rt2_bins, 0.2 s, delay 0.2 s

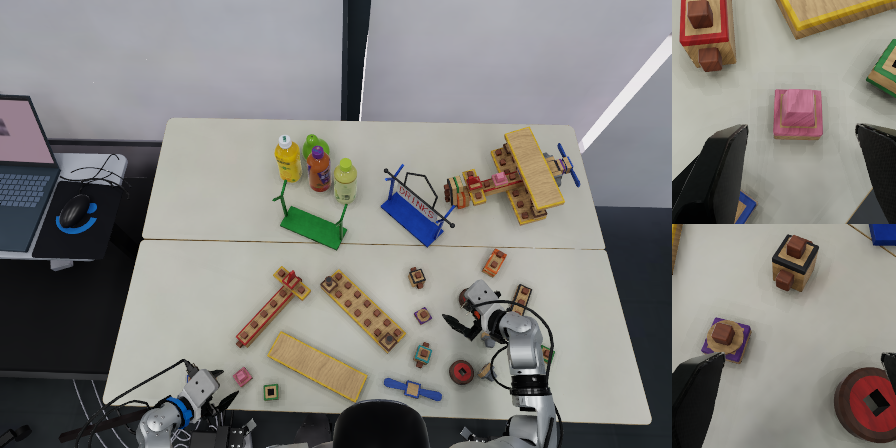R 326 -205 78, 54 53 -65, 70 -71 -1, 81. L 152 298 54, 53 -56 -64, -73 -69 0, 52. Camera 41 49 1048, 44 2 -90, 2 -100 -2

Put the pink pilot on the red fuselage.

0 128 128 128 128 128 128 1 128 126 122 127 129 127 88
